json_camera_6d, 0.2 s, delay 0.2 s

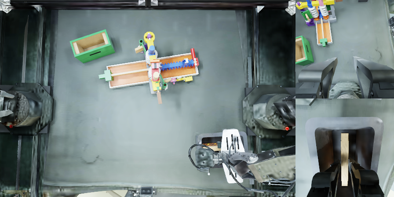R 252 173 616, 1 8 100, 5 100 -8, 15. L -314 11 399, 69 6 72, -2 100 -7, 26. Camera 717, 0 -7 -100
{"right": {"position": [0.252, 0.173, 0.616], "rotation": [0.999, -0.047, -0.002, 0.047, 0.996, -0.079], "gripper": 0.015}, "left": {"position": [-0.314, 0.011, 0.399], "rotation": [0.725, -0.037, -0.688, -0.018, 0.997, -0.072], "gripper": 0.026}}

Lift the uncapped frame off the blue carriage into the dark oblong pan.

{"right": {"position": [0.253, 0.174, 0.623], "rotation": [0.999, -0.048, -0.004, 0.048, 0.996, -0.078], "gripper": 0.013}, "left": {"position": [-0.314, 0.011, 0.399], "rotation": [0.726, -0.035, -0.687, -0.019, 0.997, -0.071], "gripper": 0.026}}
